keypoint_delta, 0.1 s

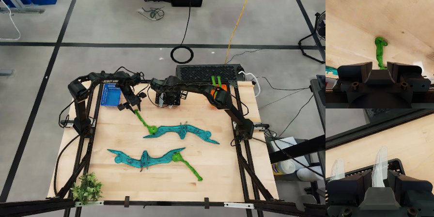R 78 966 564, 19 86 47, 93 -2 -36, 26. L -152 987 433, 34 76 -55, 83 3 56, 29. Camera 1035, 1 91 42, 100 -1 0

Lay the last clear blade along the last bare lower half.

R500501500524499491476500509 L500500500504500502496500497
